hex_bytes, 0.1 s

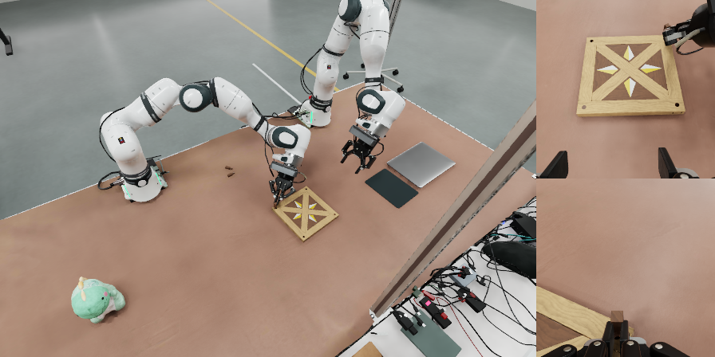R 46 1058 804, -33 68 -66, -89 0 45, 10. L 361 927 895, -49 79 -38, -61 0 79, 80. Camera 1104, 0 75 67, 100 -1 0

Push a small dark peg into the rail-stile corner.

8077F57D2800800800FFF8008008008008008001C3
